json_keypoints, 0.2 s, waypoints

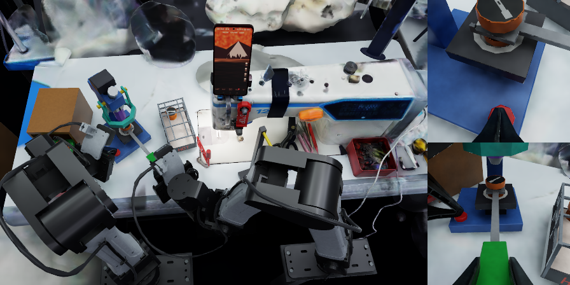R 248 177 80, 78 56 -27, 59 -81 1, 22. L 309 302 39, 66 -40 -64, -52 -86 0, 0. Camera -105 65 826, 47 -4 -88, -8 -100 0
{"right": {"points": [154.9, 109.6, 112.7, 236.2, 194.0, 79.6, 260.6, 160.4, 79.9]}, "left": {"points": [230.3, 349.9, 116.4, 303.9, 293.7, 39.4, 314.2, 310.8, 39.4]}}

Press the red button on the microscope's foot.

{"right": {"points": [154.9, 109.6, 112.8, 242.5, 185.3, 79.7, 254.2, 169.1, 79.8]}, "left": {"points": [228.8, 348.8, 109.2, 302.0, 292.8, 31.7, 312.3, 309.9, 31.6]}}
